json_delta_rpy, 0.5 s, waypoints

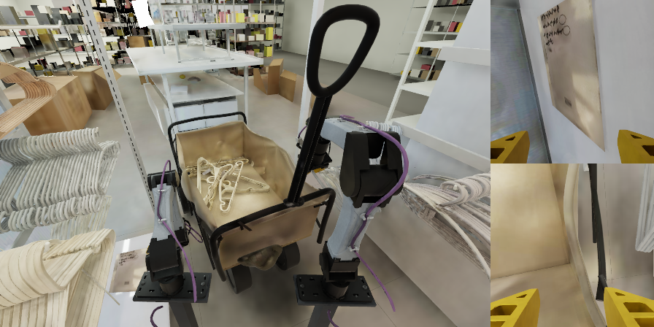R 355 -221 495, 35 -2 -94, 27 -95 12, 39. L 249 436 99, 0 79 -61, 8 -61 -79, 59. Camera -321 3 975, 84 3 -55, 3 -100 -1

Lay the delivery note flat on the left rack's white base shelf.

{"right": {"position": {"x": 0.0, "y": 0.0, "z": 0.1}, "grip": 0.43}, "left": {"position": {"x": 13.0, "y": 9.4, "z": 20.6}, "rotation": {"roll": 4.2, "pitch": -4.6, "yaw": 2.8}, "grip": 0.64}}
